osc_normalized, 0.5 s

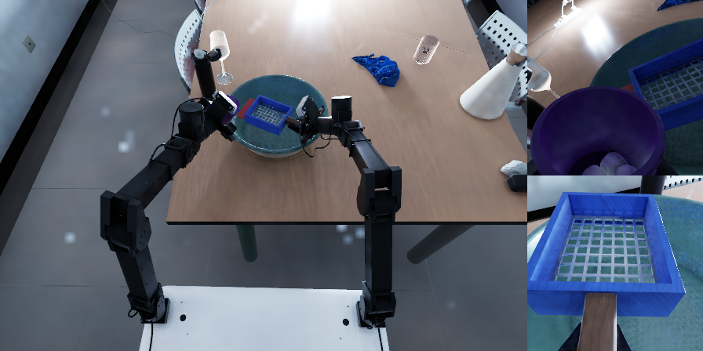R 580 -99 153, 40 83 -40, 90 -44 -2, 20. L 553 121 250, 86 -40 -32, -51 -73 -45, 64. Camera -127 -28 980, 52 3 -85, 2 -100 -2

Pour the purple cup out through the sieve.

[0.000, -0.001, 0.005, 0.001, -0.002, -0.001, 1.00, 0.256, -0.200, -0.012, 0.310, -0.095, 0.010, -0.15]
